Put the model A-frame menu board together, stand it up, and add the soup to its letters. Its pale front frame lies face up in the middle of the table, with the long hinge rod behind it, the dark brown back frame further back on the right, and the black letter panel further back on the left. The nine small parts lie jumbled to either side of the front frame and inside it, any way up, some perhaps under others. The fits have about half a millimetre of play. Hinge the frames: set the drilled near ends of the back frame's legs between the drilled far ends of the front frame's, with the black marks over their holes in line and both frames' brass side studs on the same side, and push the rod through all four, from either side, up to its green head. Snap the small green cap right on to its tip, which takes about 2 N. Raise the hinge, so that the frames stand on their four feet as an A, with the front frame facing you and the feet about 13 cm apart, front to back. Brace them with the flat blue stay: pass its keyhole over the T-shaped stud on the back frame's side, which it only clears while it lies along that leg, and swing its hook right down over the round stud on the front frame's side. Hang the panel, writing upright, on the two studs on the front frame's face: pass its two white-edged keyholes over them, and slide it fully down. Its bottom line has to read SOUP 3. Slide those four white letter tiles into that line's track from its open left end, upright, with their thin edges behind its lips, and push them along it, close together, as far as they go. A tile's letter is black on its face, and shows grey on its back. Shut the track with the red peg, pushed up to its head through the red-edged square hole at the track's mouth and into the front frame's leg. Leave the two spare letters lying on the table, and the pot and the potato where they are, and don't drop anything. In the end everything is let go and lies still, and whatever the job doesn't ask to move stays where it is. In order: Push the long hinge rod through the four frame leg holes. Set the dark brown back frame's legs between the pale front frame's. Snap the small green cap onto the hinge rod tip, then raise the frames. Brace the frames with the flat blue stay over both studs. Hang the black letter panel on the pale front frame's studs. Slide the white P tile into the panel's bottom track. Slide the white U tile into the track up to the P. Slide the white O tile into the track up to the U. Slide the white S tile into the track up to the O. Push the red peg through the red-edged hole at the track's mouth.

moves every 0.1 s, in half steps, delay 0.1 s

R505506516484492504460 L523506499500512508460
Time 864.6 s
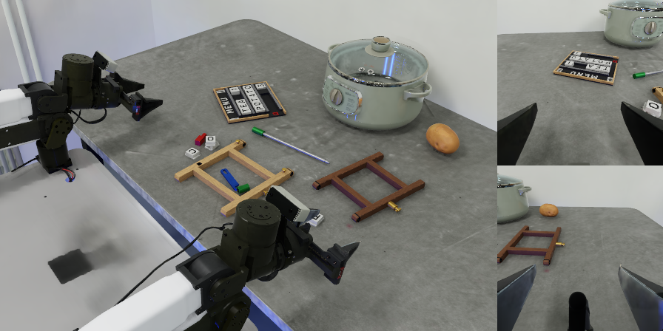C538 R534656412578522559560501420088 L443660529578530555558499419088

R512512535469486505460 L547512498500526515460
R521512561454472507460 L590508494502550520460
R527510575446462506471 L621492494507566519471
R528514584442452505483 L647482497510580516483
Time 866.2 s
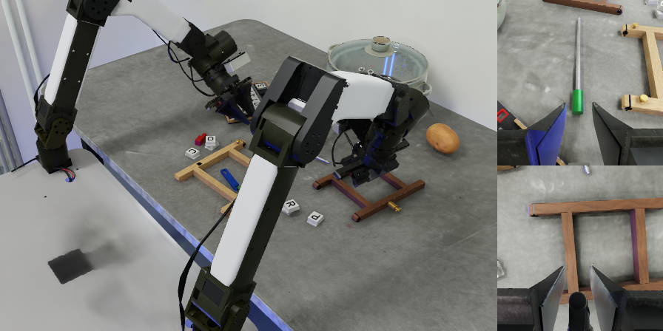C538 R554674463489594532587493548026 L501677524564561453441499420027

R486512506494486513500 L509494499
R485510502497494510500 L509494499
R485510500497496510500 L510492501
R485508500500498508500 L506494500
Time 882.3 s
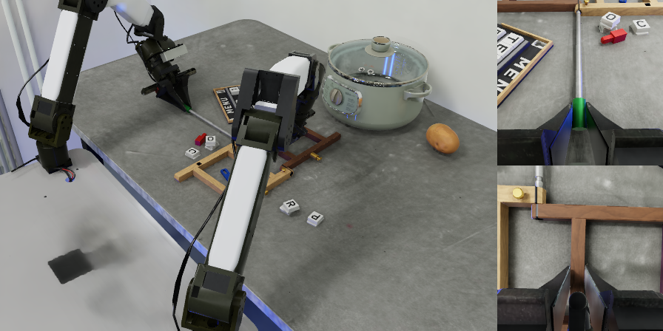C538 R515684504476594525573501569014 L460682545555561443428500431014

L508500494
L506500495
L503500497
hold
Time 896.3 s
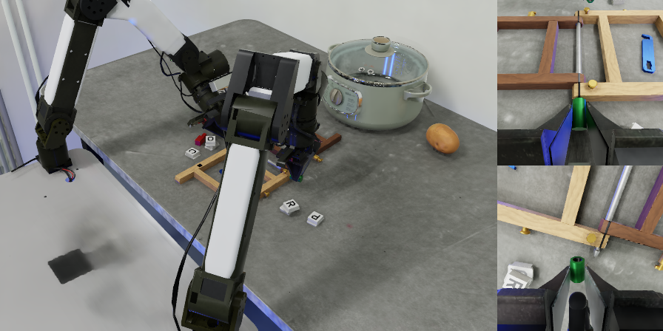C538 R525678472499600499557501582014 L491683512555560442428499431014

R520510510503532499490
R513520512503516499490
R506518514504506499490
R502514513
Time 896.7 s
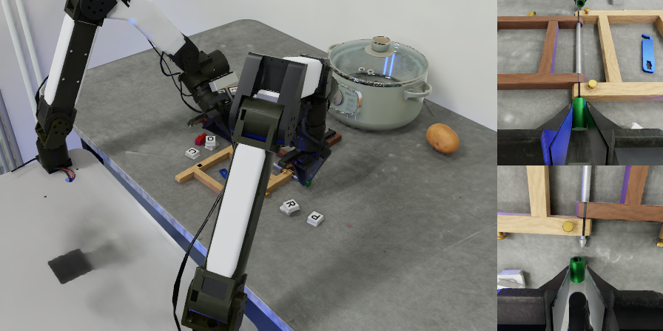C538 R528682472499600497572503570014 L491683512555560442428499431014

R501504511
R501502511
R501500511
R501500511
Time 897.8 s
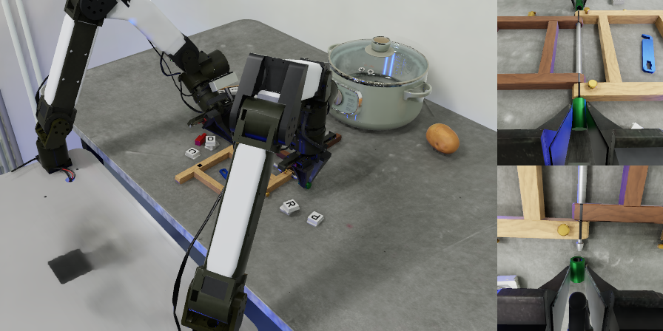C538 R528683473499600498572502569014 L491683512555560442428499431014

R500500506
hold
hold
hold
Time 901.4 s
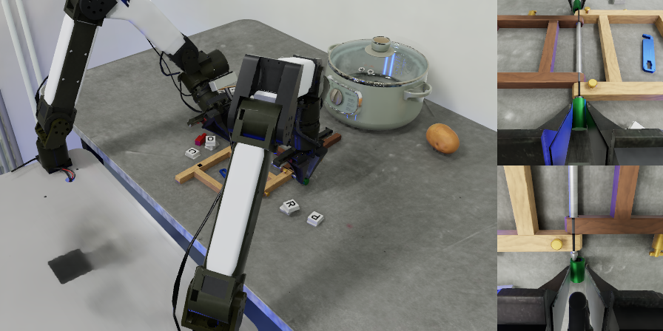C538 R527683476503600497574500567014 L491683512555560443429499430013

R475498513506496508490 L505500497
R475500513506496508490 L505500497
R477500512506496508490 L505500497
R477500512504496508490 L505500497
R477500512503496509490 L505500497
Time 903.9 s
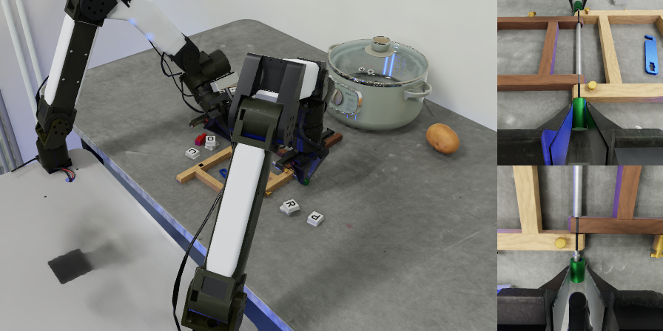C538 R528683476500600502573499569014 L492683512556560443428500430013

R507498485
R507498485
R505498485494500498490
R505498489
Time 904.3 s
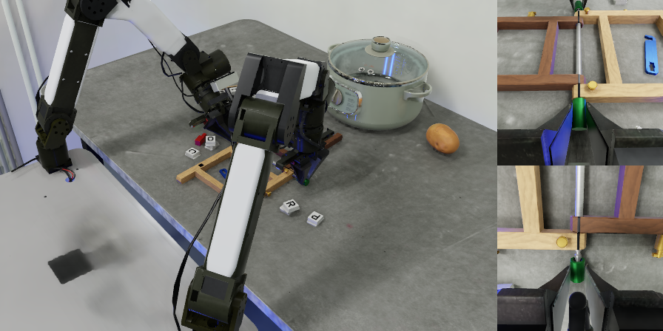C538 R527683475499600501572500569014 L492683512556560443428500430013

R506498494
R505498497
R504498501
R503498505
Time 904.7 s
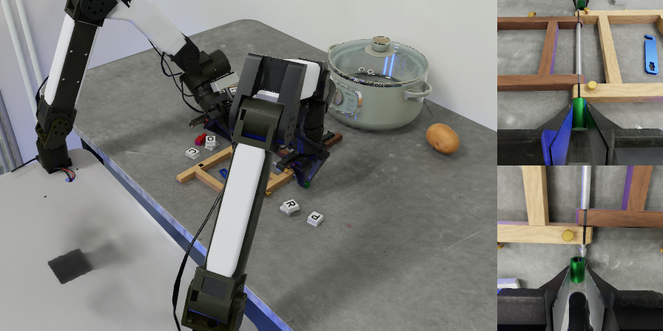C538 R528683473499600498573502569014 L492683512556560443428500430013

R503498505
R503498505
hold
R503498503
R505498506
R504498508
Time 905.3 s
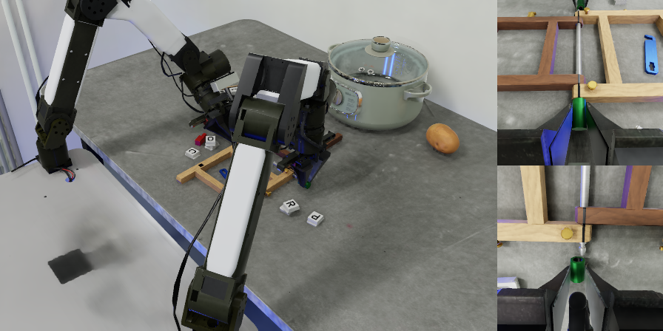C538 R528683473500600498573501569014 L492683512556560443428500430014

R503500505
hold
hold
hold
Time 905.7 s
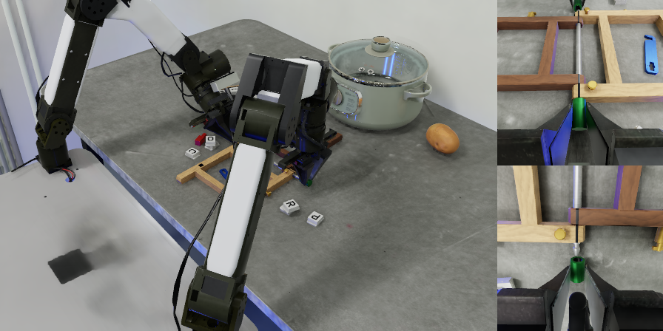C538 R529683474500600499573500569014 L492683512556560443428500430014

hold
R496500501
R495500503500498500490
R493500502
R493500502
R496500501
hold
R494500505
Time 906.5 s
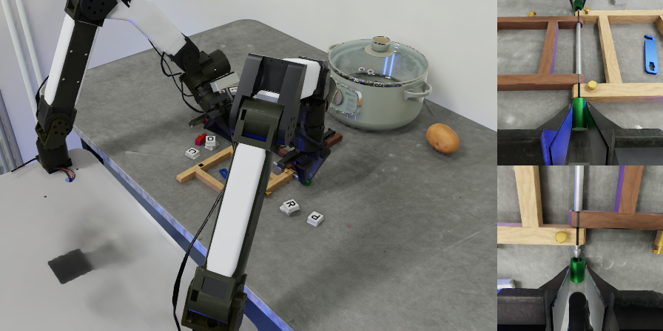C538 R528683475500600499572500569014 L492683512556560443428500430014

R491500508
R488500511
R488500511
R488498511
R488498513503500503490 L501500498
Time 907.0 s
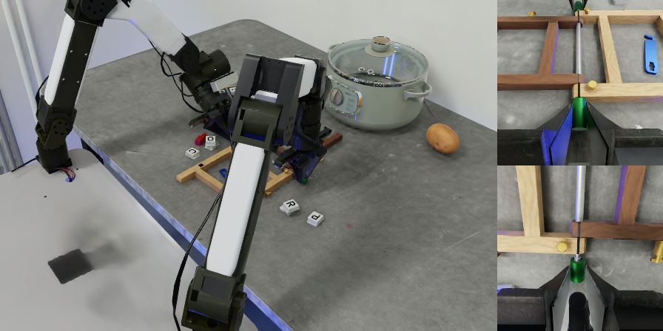C538 R527683476501600499571500570014 L492683512556560443429500430014

R487498515505500504490 L501500496
R482496517507500504490 L503500497
R479496521506500506490
R476496524508500507490
R473496525510498509490
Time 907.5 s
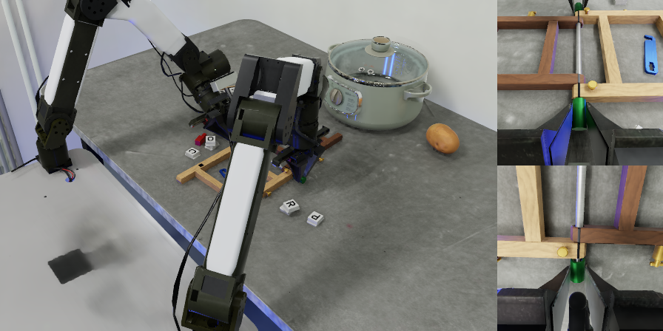C538 R526683477501600499571500570014 L492683512556560443429499430014

R475496526510498509490
R473494527512498510490
R473494525510498509490
R473496525510498509490
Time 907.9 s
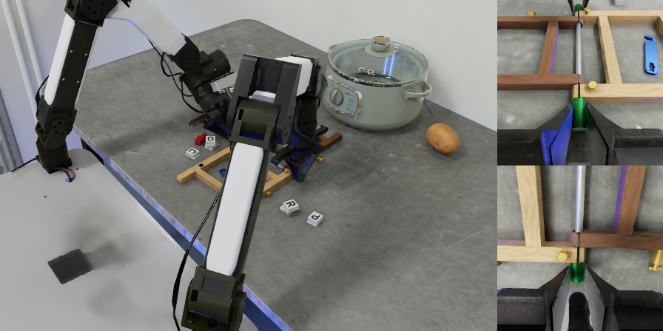C538 R525683478501600499571500570014 L492683512556560443429499430014

R473494525510498509490
R480496519508500507490
R483496514506500506490
R486498510505500506490
R487498507503500505490
R491498503501500504490
R494498500499502502490
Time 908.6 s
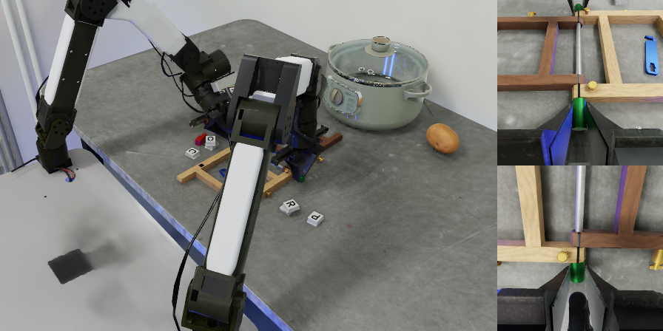C538 R526683478501600498571500570014 L493683511556560443429500430014

R493500502
R495500503
R495500503
R493498502
R493498502
R495500503
R495500503
R495498503
R495498503
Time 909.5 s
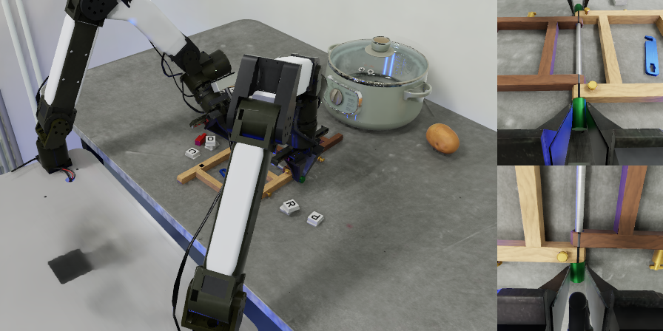C538 R526683477501600498572501569014 L493683511556560443428500430014

R495500503
R495500503
R495500503
R495500503
R495498503
R496500501
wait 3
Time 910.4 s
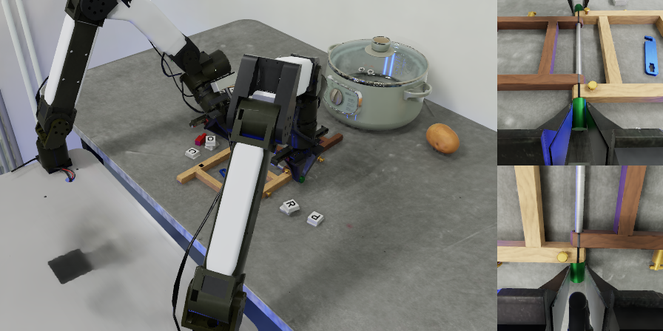C538 R525683478501600498572501569014 L493683511556560443428499430014

hold
R498492499 L500492500
R499486497 L499486502
R501478498500502500490 L501478503501502498490
R504470499 L505470504
R506462500504504493490 L509464505504504493490
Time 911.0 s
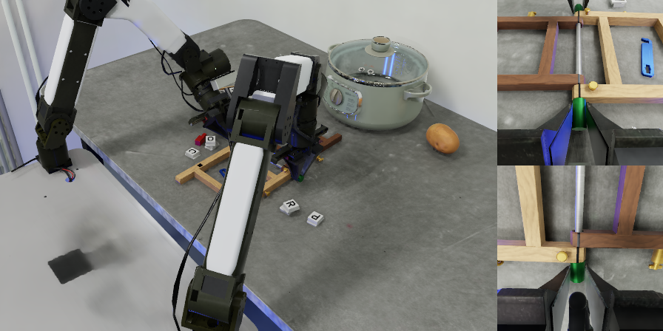C538 R525682477500600498572502569014 L492681511555560442428498430014

R506458500507504490490 L508460507507504490490
R508456500510504488490 L510456507510506488490
R510456503508504488490 L512456510512506487490
R513454504509506486490 L515454513512504487490
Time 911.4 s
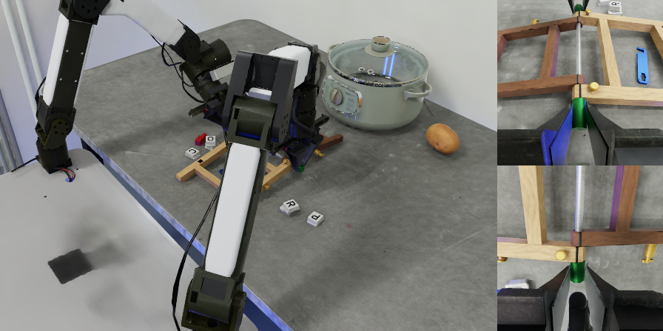C538 R525675477503600502574497567014 L493675512555559442426503433014

R513452506509506484490 L515450513512504487490
R517448507512506483490 L519448514513506485490
R519448508511506485490 L520448517515506486490
R520450510511506485490 L521448519513504485490
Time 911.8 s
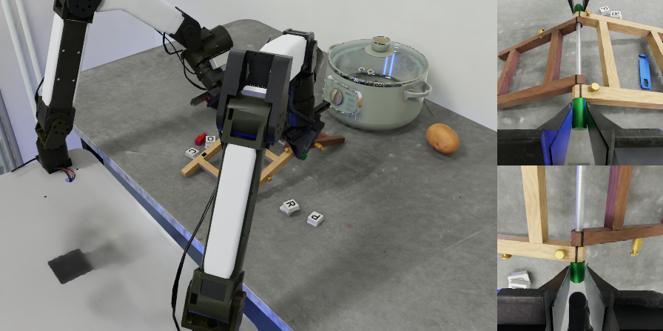C538 R526667478509599507576488564014 L495667514557559443424511435014

R521448513510508482490 L521450519513504485490
R523450513510508482490 L523450520513504485490
R523450513510508482490 L525450520513506485490
R525450514512506483490 L525452520513506485490
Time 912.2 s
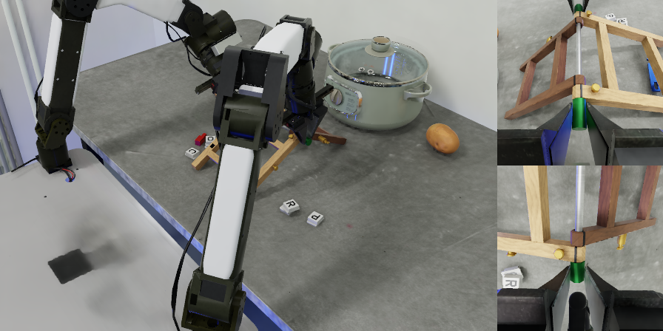C538 R528659480517598513577479561014 L499659517560558445424521439014

R527452515510506482490 L527454521511506485490
R528454517510508482490 L529458522510506486490
R530456518510508482490 L528458523510506486490
R530464518509508484490 L526464523510504486490
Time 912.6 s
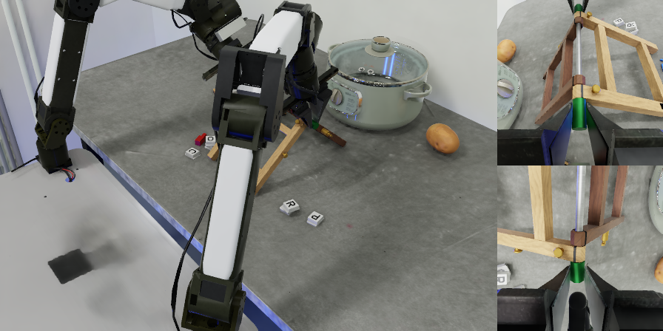C538 R531651483525595518576469557014 L503651521563557447424532444013

R530466520507508483490 L526468523509504486490
R531468520507508483490 L530468524508504488490
R532468518508508481490 L531468522508506488490
R530472518507506483490 L529472522508504488490
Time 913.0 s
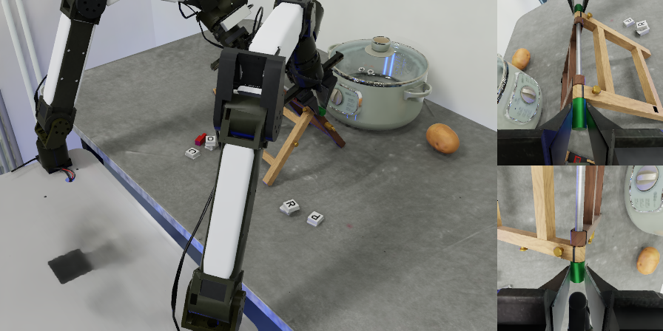C538 R535646486532592522576461552014 L508646525565555448425539448013

R528474517507506483490 L527474521508504488490
R525480514506506487490 L522480517507502490490
R521484513504506489490 L517482514505502491490
R520486510504504489490 L515484511504502493490
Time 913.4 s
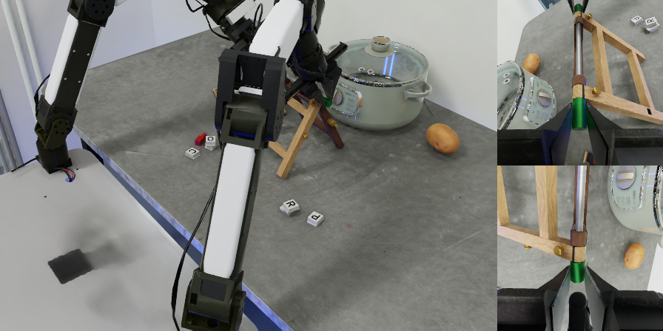C538 R538642489537590524575456549014 L512642528567553448426545451013

R519488508503504490490 L512488508504502495490
R517490507503504490490 L511490505
R517488507503504490490 L510488507502500494490
R515490505502504492490 L511488505
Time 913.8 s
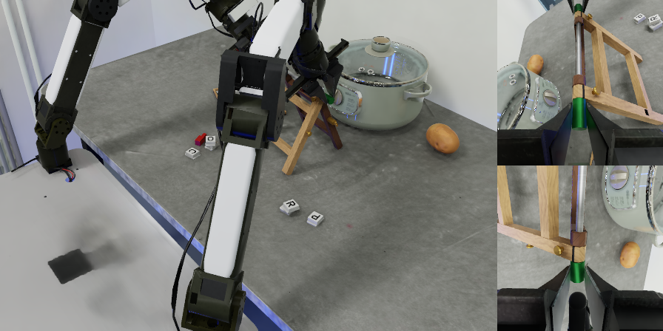C538 R539642490539589525574454548014 L513641530567553448426547452013

R513492504502504492490 L509490505
R512494502502504492490 L510492503
R512494502502504494490 L508492502
R512494502502502494490 L508492502
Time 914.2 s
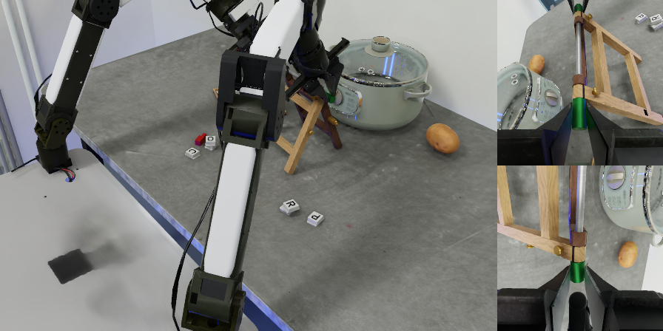C538 R540641490540588526574453548014 L514641530567553448426548452013

R510494501500502494490 L506492502
R510494501500502494490 L506492502
R509496499 L504494501
R507498498 L502496501
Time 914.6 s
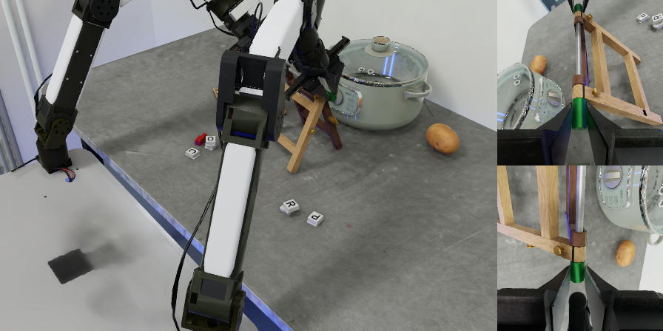C538 R540641491541587526574452547014 L514641530568552449427549453013

R504500499
R505500497
R503500497
hold
R503498499 L500496500
L500494500
L501496498
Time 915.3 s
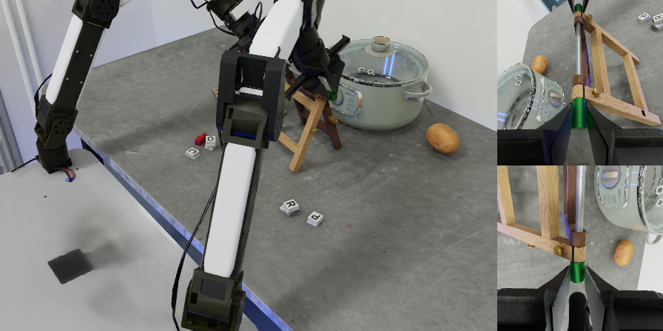C538 R540640491542587526573451547014 L515640531568552449427549453013

hold
hold
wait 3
R501500498500500500514
R500500500500500500511
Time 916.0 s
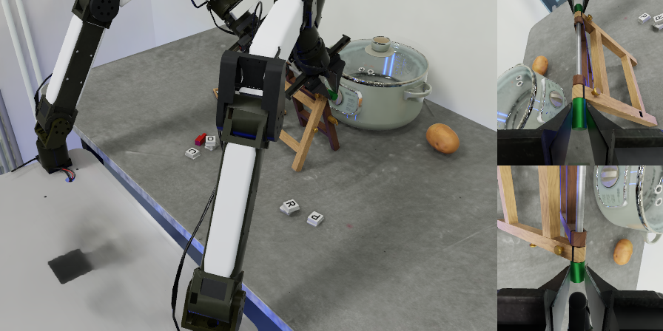C538 R541640491542587526573450547014 L515640531568552449427549453013

R500500500500500500508
hold
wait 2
R491482495
R481464488
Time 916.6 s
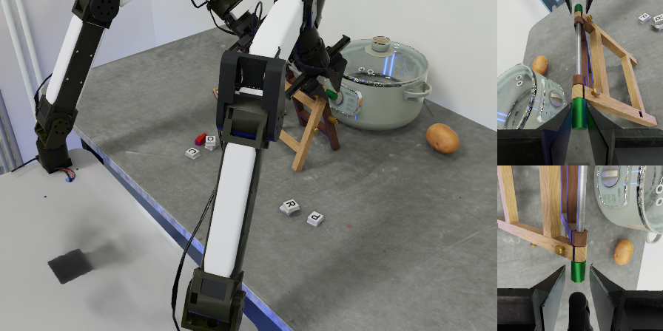C538 R541640491542587525573451547025 L515640531568552449427549452014

R469470486508516509500
R463486484514532517500
R460512488523558528500
R454530488529574536500
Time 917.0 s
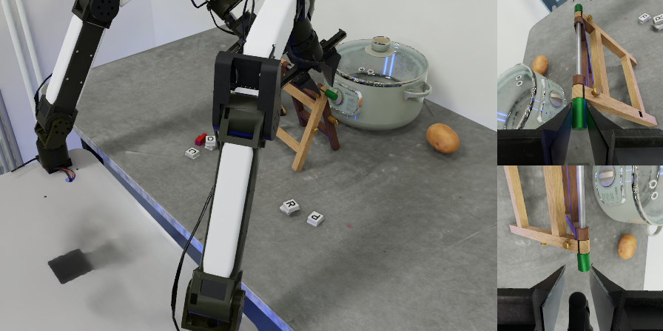C538 R536636489541588525578452540025 L515640531568552449427549452014

R449540490532582539500
R448538492534586540500
R451534495532588537500
R451532495531588537500
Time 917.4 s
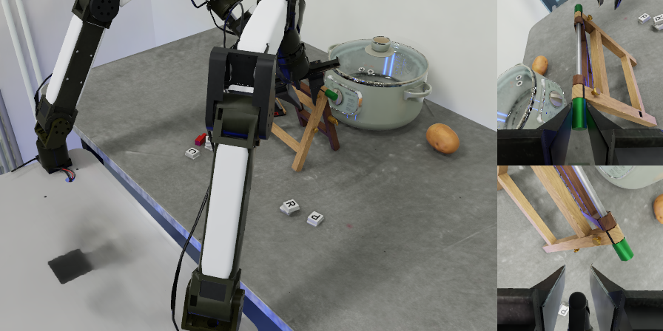C538 R527644486532592522595471485025 L515640531568552449427549452014

R451534495527590535500
R451534495525590535500
R454534494523592534500
R454534494521592534500
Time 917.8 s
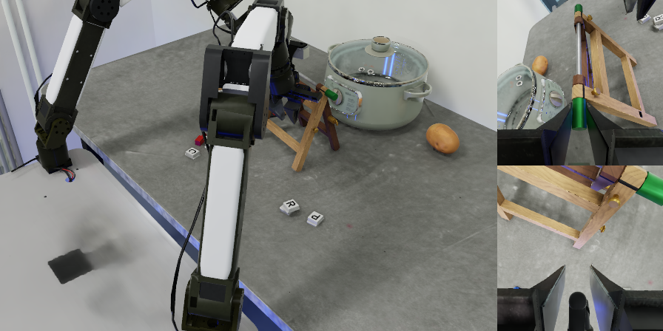C538 R517652484523595520576495435025 L515640531568552449427549452014

R454534494517592533500
R452534493515592532500
R452536492511592531500
R454534492510594530500
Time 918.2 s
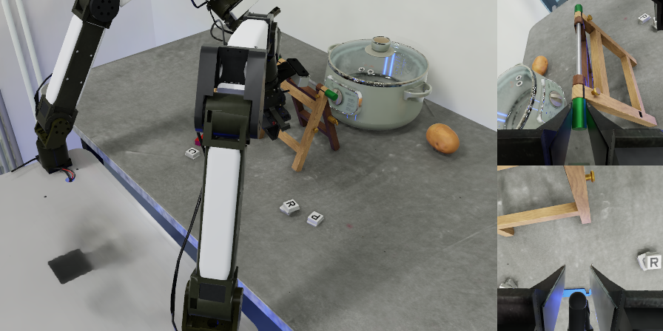C538 R508659482514597518529513405025 L515640531568552449427549452014

R454536492508594530500
R455536490506594529500
R455536490502594528500
R455534490500596527500
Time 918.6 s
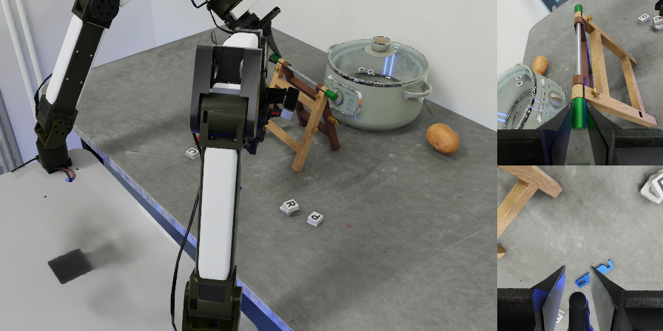C538 R500666481505599515471516406025 L515640530568552449427549452014

R453536490497596529500
R454540488496594528500
R463530491493576521500
R473522492493558515500
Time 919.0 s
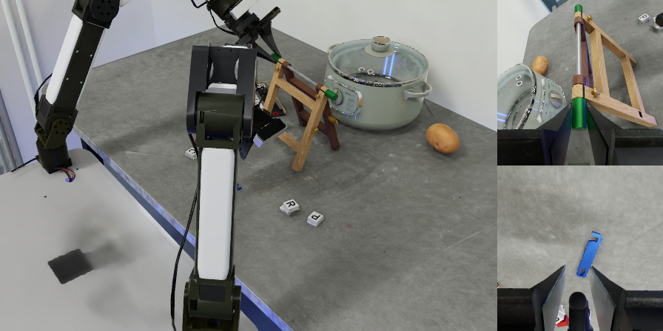C538 R491673479496599513424506436025 L515640530568552449427549452014

R485514493495536509500
R492510493496522505500
R496506492497510501500
R498504493
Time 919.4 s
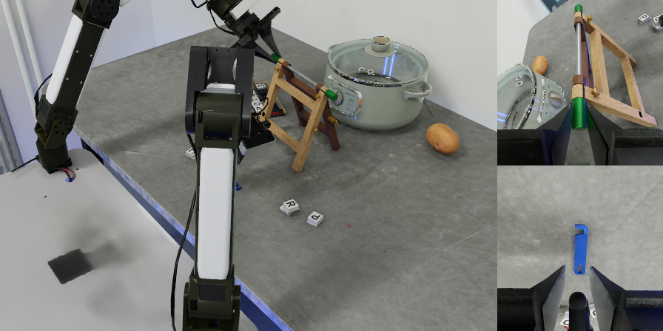C538 R489675480494599514412501453025 L515640530568552449427549452014

R498502493
R498500493
R498500493
R500502494
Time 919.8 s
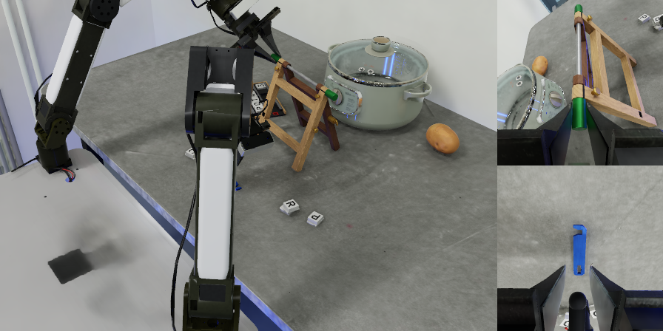C538 R488675480494599513411501454025 L515640530568552449427549452014

R502500494
R501500496
hold
hold
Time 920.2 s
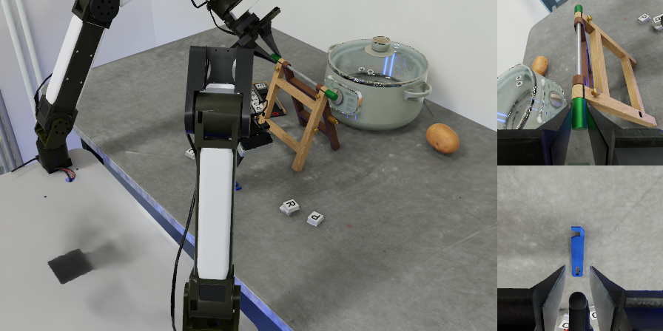C538 R488676479494599513411500454025 L515640530568552449427549452014

hold
R499514502498496499500
R499524504
R499526504500494500500
R499524504
R498520506
R498520506
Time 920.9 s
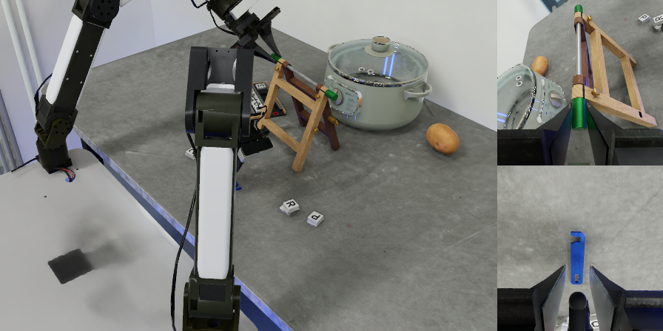C538 R488679479494599512412500453025 L515640530568552449427549452014

R498520506
R499518504
R499518504
R499514504
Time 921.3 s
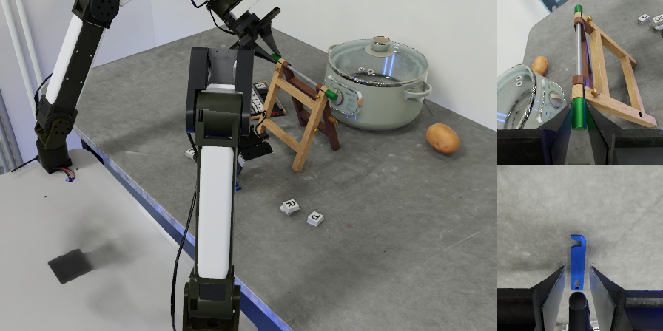C538 R488682479494599512412500453025 L515640530568552449427549452014

R499510504
R499506504500498500481
R499506504500498500481
R499506502500498500491
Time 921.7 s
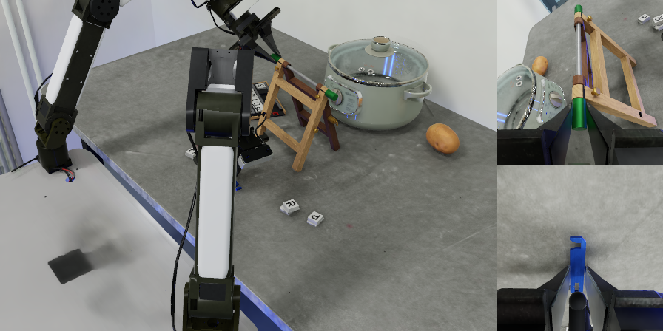C538 R488683479494599512412500453015 L515640530568552449427549452014

R499504502500498500492
R497504501500500500492
R498504499
hold
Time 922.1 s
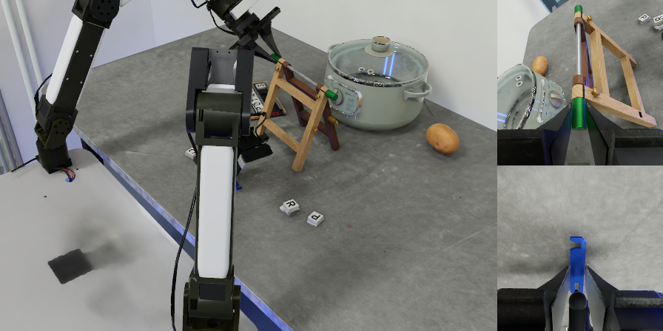C538 R488683479494599512412501452015 L515640530568552449427549452014

R498504499
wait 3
R498480499 L499502502
R501460498 L499504502
R508448496506488502490
R514446494512476502490
R528452492523448501490
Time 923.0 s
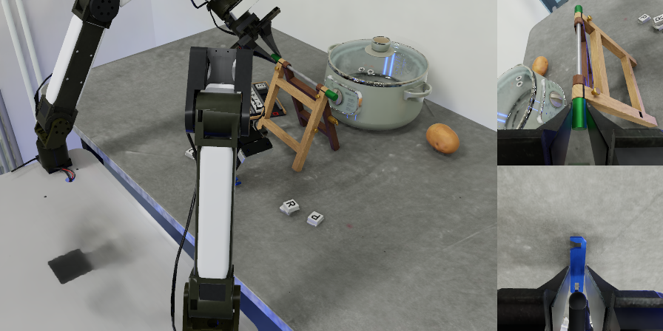C538 R488679479493599513414501448015 L515640530568552448427549453014

R540462487532428499490
R547464489539418495490
R546464493544414493490
R543464497548414488490
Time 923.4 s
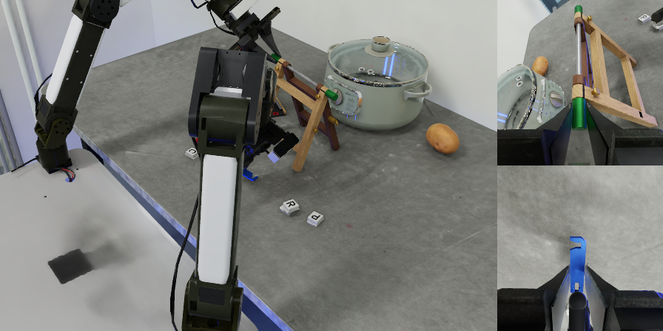C538 R494674476486596523436509423015 L515640530568552448427549452014

R541464496551416484490
R542464498555418479490
R543462503556420475490
R546462508559422470490
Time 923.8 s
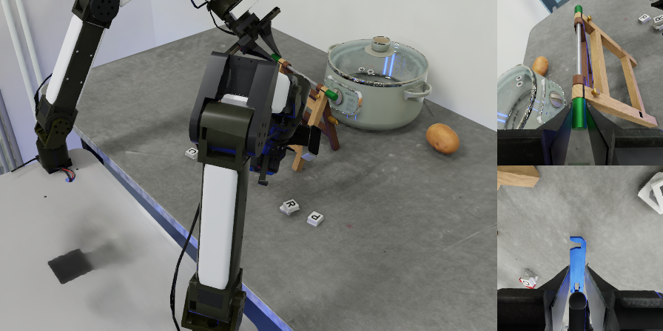C538 R503671473476588541487539409015 L515640530568551448427549452014

R548462508562424469490
R549462511563426465490
R550460513564428461490
R553460517566432457490
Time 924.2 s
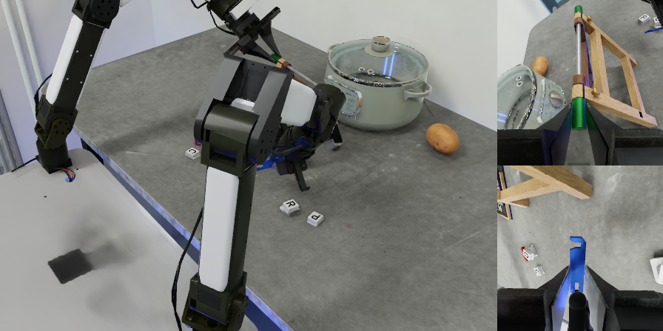C538 R511667472467576556532564431015 L515640530568551448427549452014

R553462518568434456490
R556458523571438453490
R557456526572442449490
R560456529573446447490
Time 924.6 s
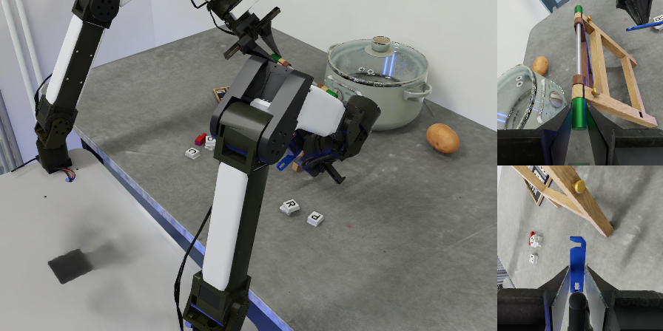C538 R520665474461564566563571469015 L515640530568551448427549452014

R562456530575448446490
R560456529576452444490
R558456528577456442490
R556456528577462440490
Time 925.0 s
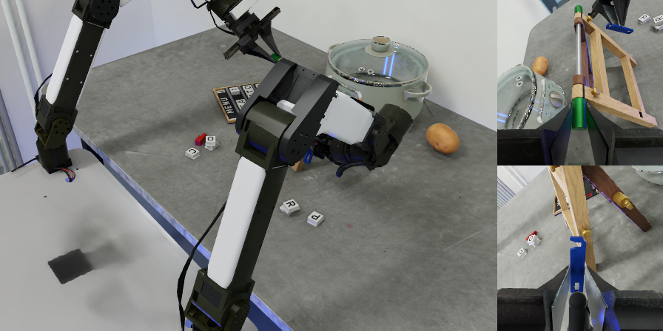C538 R533661479455545577586547522015 L515640530568551448427549452014

R556456528579466441490
R554456527580470439490
R553456525580474437490
R539458523564480449490
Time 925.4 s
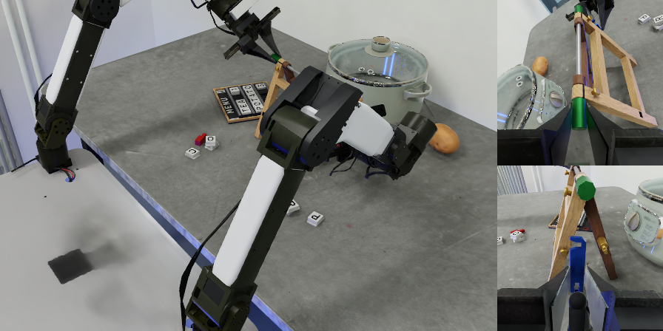C538 R543659484452526584587500549015 L515640530568551448427549452014

R525462522548486460490
R504468526528492477490
R490474532516496488490
R485478529508496496490
